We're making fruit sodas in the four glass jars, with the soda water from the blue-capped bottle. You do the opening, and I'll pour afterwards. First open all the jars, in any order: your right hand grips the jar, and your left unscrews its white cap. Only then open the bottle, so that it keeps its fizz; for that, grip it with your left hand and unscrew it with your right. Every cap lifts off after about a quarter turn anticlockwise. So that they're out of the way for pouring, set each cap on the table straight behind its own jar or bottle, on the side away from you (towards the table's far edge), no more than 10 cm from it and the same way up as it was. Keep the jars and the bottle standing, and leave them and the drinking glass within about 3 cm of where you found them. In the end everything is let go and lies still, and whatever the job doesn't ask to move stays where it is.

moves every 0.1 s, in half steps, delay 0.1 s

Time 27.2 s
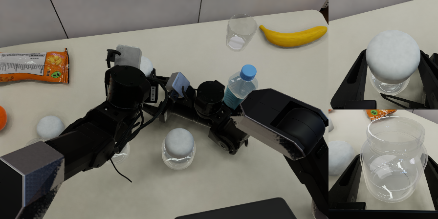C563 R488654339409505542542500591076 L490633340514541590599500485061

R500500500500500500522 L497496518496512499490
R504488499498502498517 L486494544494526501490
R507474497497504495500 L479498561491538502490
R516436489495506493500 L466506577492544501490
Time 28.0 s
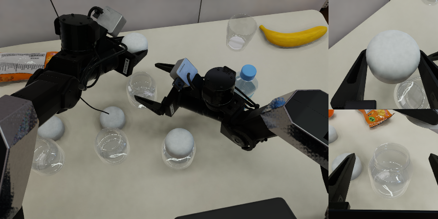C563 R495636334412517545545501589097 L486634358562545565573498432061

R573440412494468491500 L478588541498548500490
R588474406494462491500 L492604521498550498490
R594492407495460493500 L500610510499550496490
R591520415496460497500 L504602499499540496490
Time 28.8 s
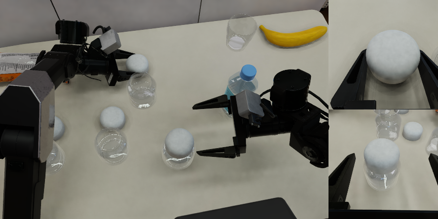C563 R521636302403523494494499600097 L486660361587541525528500404061

R525556496496490497500 L498512500500500500512
R512526500 L498504500500500500509
R506510503
R504504503
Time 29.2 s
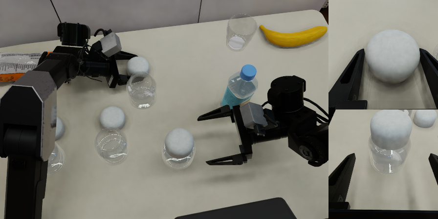C563 R524645301404524488487499599097 L487662361588541524526500403071

hold
hold
hold
hold
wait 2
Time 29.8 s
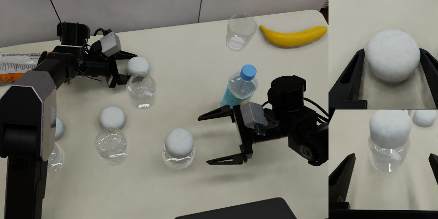C563 R525645302404524488487499599097 L486662361588541524526500403071

hold
L498486500
L496474499498498500500
L491450504500494500500
L486430508500492500500
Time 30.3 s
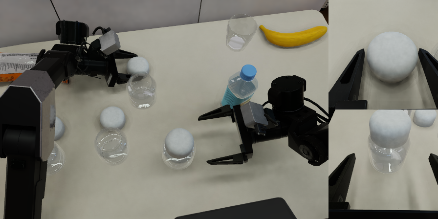C563 R525645302404524488487499599097 L486660361588541524527499404071

L489402506502490502513
L489386506503486505513
L504396487504490509508
L516412468504496513500
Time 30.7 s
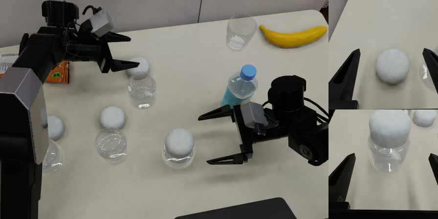C563 R525645302404524488487499599097 L484643362585543530534499406083

L537438432498504522500
L556454407497510530500
L566468384492518533500
L565474378494520533500
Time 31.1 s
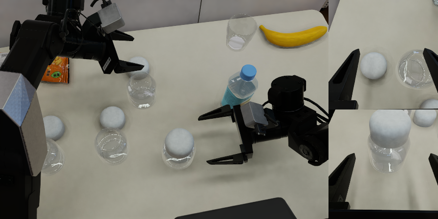C563 R525645302404524488487499599097 L489633349577558527532502405084

L559486379494522533500
L558494372492524533500
L558496374492524531500
L556500374494526531500
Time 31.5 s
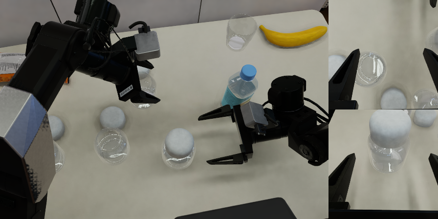C563 R525645302404524488487499599097 L500632326564575513518502402084

L550502383495524528500
L545506390495522526500
L531506420496516520500
L522504445498512512500
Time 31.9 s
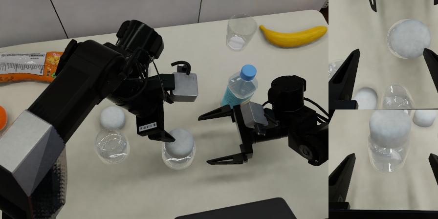C563 R525645302404524488487499599097 L509633303549587500500500400084

L509502475499504506500
L502502490
hold
hold
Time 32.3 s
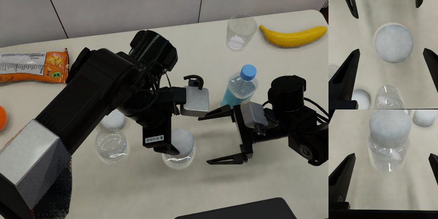C563 R525645302404524488487499599097 L510633301548588499499500400084

hold
hold
hold
hold
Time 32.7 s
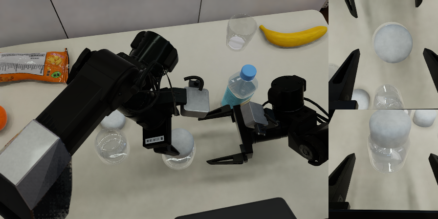C563 R525645302404524488487499599097 L510633300547588499499500400084

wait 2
R490506498 L503506496502504502500
R482514497 L503512492501508506500
R463536491 L505522493502514511500
R446554484498498498500 L507530495502516513500
R440556481 L511546498499516514500
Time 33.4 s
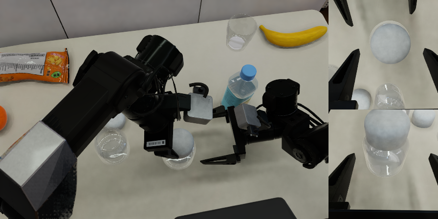C563 R521648302403523489488498599097 L510635299543590498493501400084

R444548484 L514554499497516514500
R457530488 L513544498498514512500
R471520491 L509532498499512508500
R483508495500500500462 L504516499499506504461
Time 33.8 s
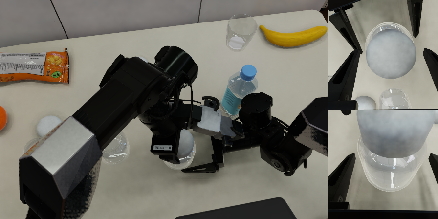C563 R511657300404524488487500599097 L513644299534594494483500402084

R491502496500500502462 L502506500500502502461
R495500495500500500475 L502502502500500500473
R498500500502500500484 L502502498500502500484
R498498500502500500484 L502502498500492498484
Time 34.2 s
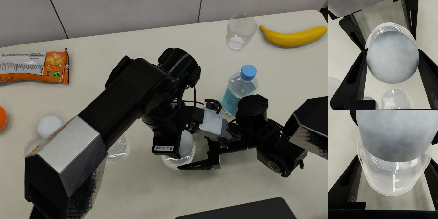C563 R510657299404524487487500599076 L512645299533594494482500402061

R498498500502502500484 L502500500500480498484
L500500500498462500490
L500500500500452500490
L498498500500446500490
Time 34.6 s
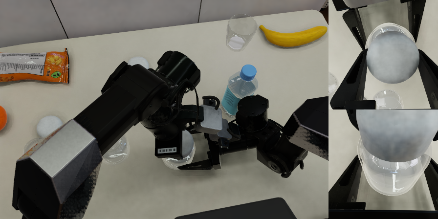C563 R510657299404523487487500599076 L513645299534594500501500400061

L498498500500444500490
L498498498500444498490
L498498498500446498490
L499498496500446500490
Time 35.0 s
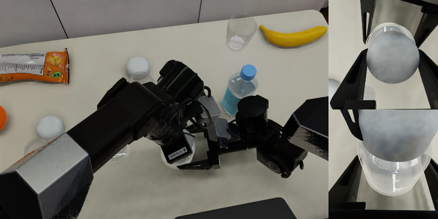C563 R510657300404524488488499599076 L512645300531594516546500411061

L498498498500446500490
L500500498500446500490
L500500498500446500490
L500500498500448500490
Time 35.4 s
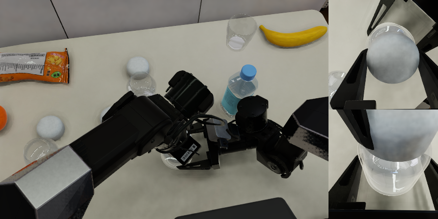C563 R510657299404524488488499599076 L512645300523594526575499434061

L501500496500450502490
L501502496500462502490
L501504496500474502490
L501502496498488502490
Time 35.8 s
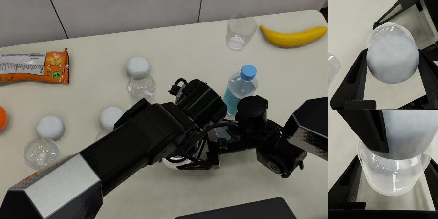C563 R510657299404524488488499599076 L511644300513593533593500464061

L503498496
L503472496
L501450496
L502448498
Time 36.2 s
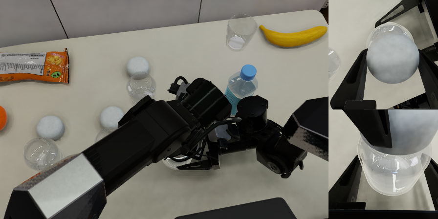C563 R510657299404524488488499599076 L511641300512594533594501465061

L502458498
L504482501
L504500501
L502506500
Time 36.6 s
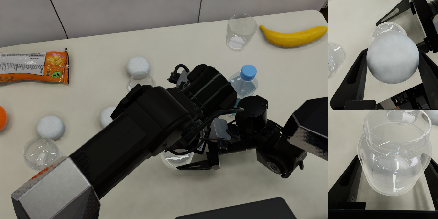C563 R510657299404524488487499599076 L512633300512593533594500465061

hold
hold
hold
hold
hold
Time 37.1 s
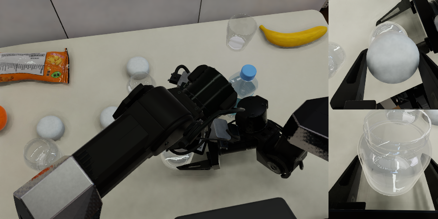C563 R510657299404524488487499599076 L512634300512594533594500465061

hold
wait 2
R500500500500500500522 L497498504
R500500500498500500522 L496496509500498498490
R504490501498504498517 L492494521503498496490
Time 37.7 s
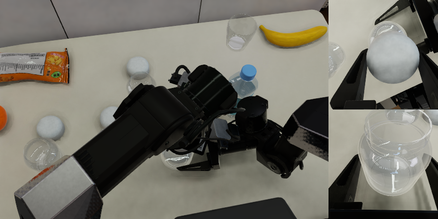C563 R510657299404524488488499599095 L512634300513594532594500465061

R508478501497508495500 L486492534505496495490
R516448501495516493500 L479490549507496493490
R524430500494524491500 L475490558508494491490
R531404500494534489500 L475498560505492493490
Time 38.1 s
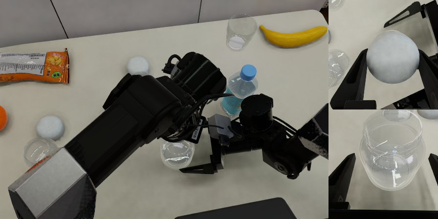C563 R513653300405529496497505600097 L509632306515592535594498466061

R535394498491542484500 L479504559505494495490
R534394502489546484500 L487518550503494496490
R533402510489548484500 L492528543500494498490
R533418518487548483500 L497544536498494500490
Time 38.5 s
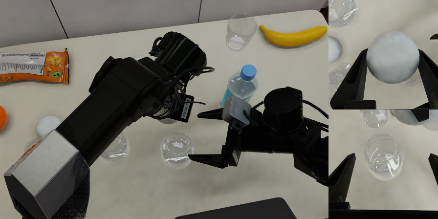C563 R520637302413543523531512594097 L506633316517591538595495470061

R533428522485550483500 L500558535498496502490
R533436528487550483500 L503574527495496505490
R533442530487550483500 L504578521493494507490
R537450533487552483500 L506578513493496507490
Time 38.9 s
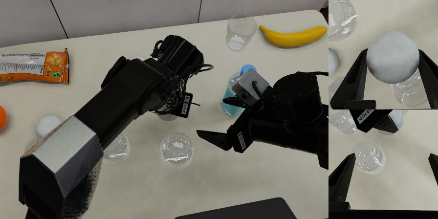C563 R528626308434559547566516574097 L507644322515592537596496472061

R536456535487550481500 L506576509495496505490
R539470542487552481460 L504562503497496506490
R540474548489554484460 L502550498497498506490
R539482552489554484473 L503536494
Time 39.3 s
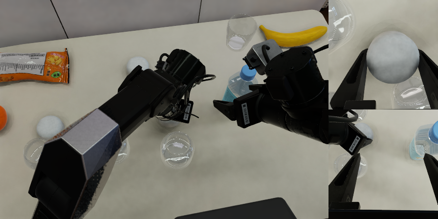C563 R538619316463570561590511541074 L507657324511594534597498474061

R536486557491556484493 L503528494499500504490
R531492563494554487500 L503518496
R523494561496550489500 L502512498
R514498545497536493500 L500508498502498502514
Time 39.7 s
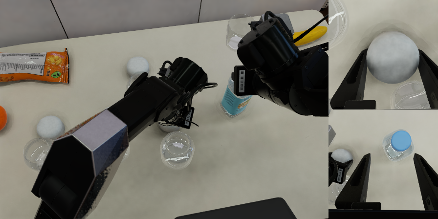C563 R545616326495576565600503503057 L508662323510594533597499474061

R506500532499524496500 L500506498502498502512
R505502515498512498500 L502502500502500500509
R501498508
hold
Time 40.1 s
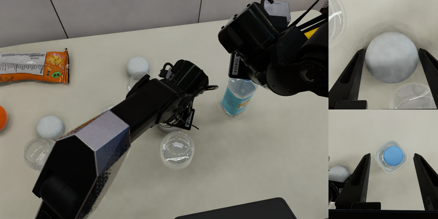C563 R547616331507577564599500489057 L508663322509594533597500474072

hold
hold
hold
hold
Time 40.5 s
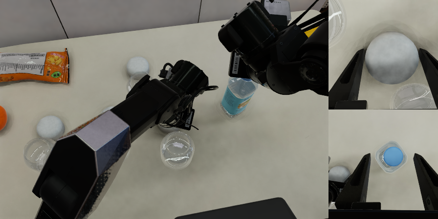C563 R547616331507577564599500488057 L508663323509594533597500475072

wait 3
L500486502500498498500
L499472506503498494500
L502446509510496490500
L505428507515494486500
L516404501530498481518
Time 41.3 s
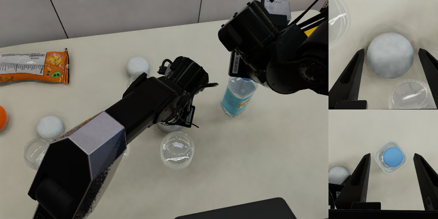C563 R547616331507577564599500488057 L508658323511592537597498476072

L527388497543502477518
L540396483551508477511
L547410476555510476500
L550436471557510480500
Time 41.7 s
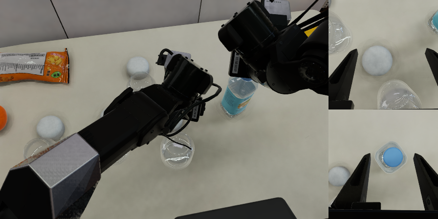C563 R547616331507577564599500488057 L514639324524575562596491473089

L554450471556508484500
L574470473555502488500
L592482476556494492500
L609510481549486497500
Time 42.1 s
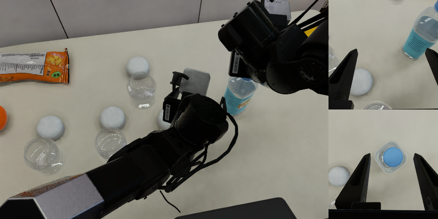C563 R547616331507577564599500488057 L527626320529535589595494471089

L614534486540482501500
L591544494526486503500
L564540497516492503500
L528524501506496501500
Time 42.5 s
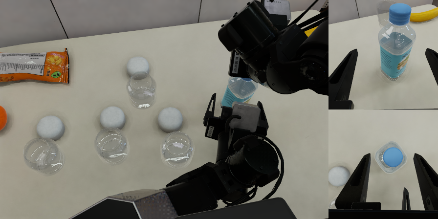C563 R547616331507577564599500488057 L543631318520516597598500480089

L512508502
hold
hold
hold
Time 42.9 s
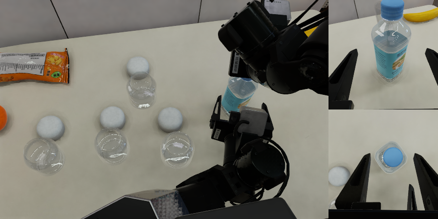C563 R547616331507577564599500488057 L545632319519514597598500481089

hold
hold
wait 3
R502506500 L502510509
R504512503 L505518517
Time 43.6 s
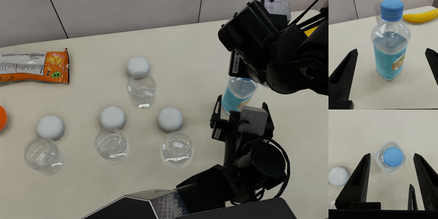C563 R547616331507577564599500488057 L545632319519514597598499481089

R507518505502500500500 L511546539
R509518506506500503500 L513566559
R508528501502500500500 L509578563
R506538501 L506576554
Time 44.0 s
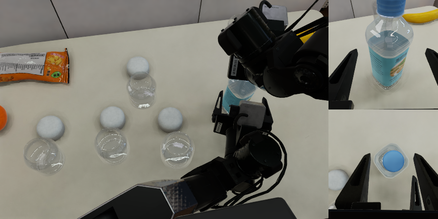C563 R548620333507576565599501488057 L547639326519513597598498481089

R502534500 L506554536
R504524499498498498500 L506536523
R502508498 L504518513502500502460
L503506507502502502460
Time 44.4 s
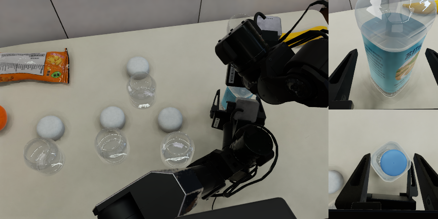C563 R548626333508576564599499488057 L548648332518514597598500482077

L501502504500502500466
L500500502500502500477
R500496500500500502460 L500500502500500500477
R500498500500500502460 L502500502500500500477
